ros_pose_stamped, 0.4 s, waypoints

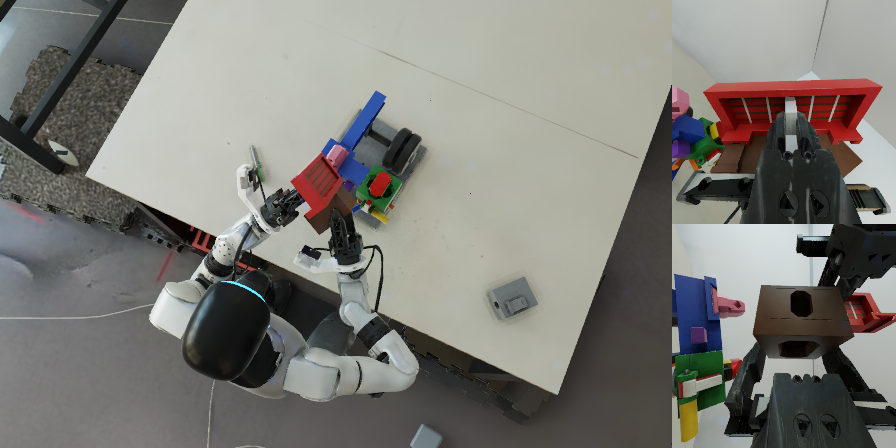R 307 -52 247, 70 51 50, -55 -5 83, 68. L 310 2 319, 72 -54 44, -55 -5 84, 12. Camera 27 -169 1398, 21 9 -97, 41 -91 0
right_pose: {position: {x: 0.3065, y: -0.0520, z: 0.2469}, orientation: {x: 0.163, y: 0.475, z: 0.708, w: 0.497}}
right_gripper: {position: 0.0679}
left_pose: {position: {x: 0.3104, y: 0.0022, z: 0.3186}, orientation: {x: 0.509, y: 0.146, z: 0.514, w: 0.675}}
left_gripper: {position: 0.0119}

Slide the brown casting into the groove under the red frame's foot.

right_pose: {position: {x: 0.3166, y: -0.0622, z: 0.2542}, orientation: {x: 0.169, y: 0.465, z: 0.704, w: 0.510}}
right_gripper: {position: 0.0274}
left_pose: {position: {x: 0.3116, y: 0.0025, z: 0.3145}, orientation: {x: 0.511, y: 0.148, z: 0.515, w: 0.672}}
left_gripper: {position: 0.0000}
